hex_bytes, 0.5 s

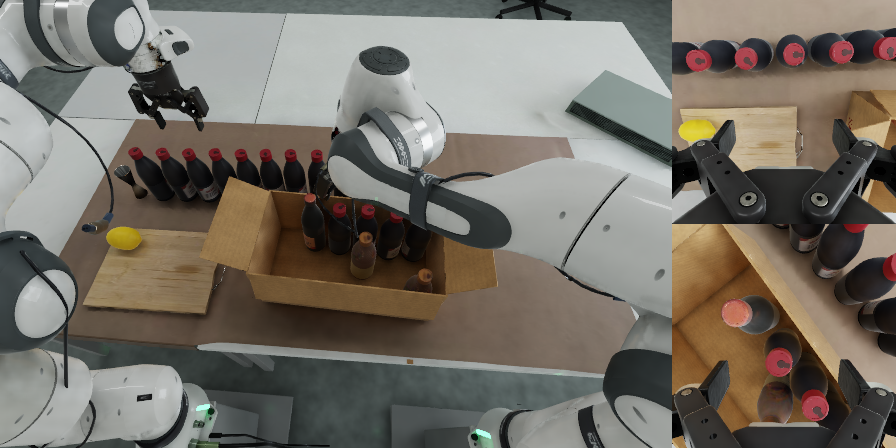R -2 603 469, -19 97 13, 69 4 72, 88. L -360 538 591, -1 100 -1, 100 1 -9, 87. Camera 871, -1 85 52, 100 1 0

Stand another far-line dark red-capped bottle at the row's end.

7B279299F7FA7E3800002800800800800800800000
